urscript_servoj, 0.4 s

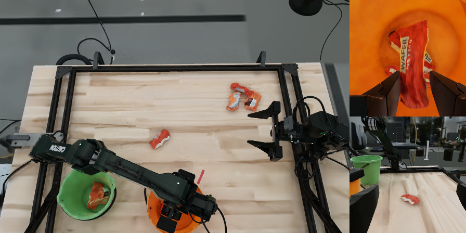R joints -2 0 2 -1 3 -3, 24 -217 205, 10 99 1, 99 -10 3, 80. L joints -21 141 130 -79 -1 1, -179 13 81, 0 -2 -100, -92 39 -1, 28. Camera -288 21 1040, 39 0 -92, -1 -100 0
servoj([-0.0424, -0.0003, 0.0305, -0.0161, 0.0550, -0.0468]) # right
rq_move(0) # right
servoj([-0.3735, 2.4562, 2.2739, -1.3768, -0.0115, 0.0108]) # left
rq_move(167) # left

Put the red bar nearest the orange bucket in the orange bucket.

rq_move(118) # left
